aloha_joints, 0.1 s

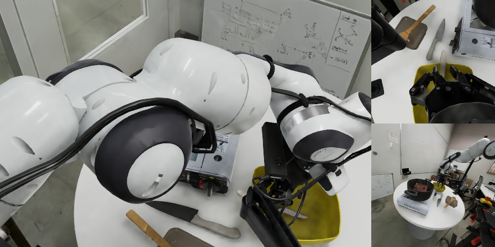R joints -13 64 -13 -67 27 106 22, 623 -174 96, -26 38 -89, 83 55 -1, 40. Camera 87 -369 941, 53 41 -74, 61 -79 0
[-0.221, 1.122, -0.230, -1.172, 0.477, 1.842, 0.392, 0.48]

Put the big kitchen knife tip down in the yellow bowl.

[-0.222, 1.120, -0.228, -1.171, 0.474, 1.839, 0.392, 0.48]
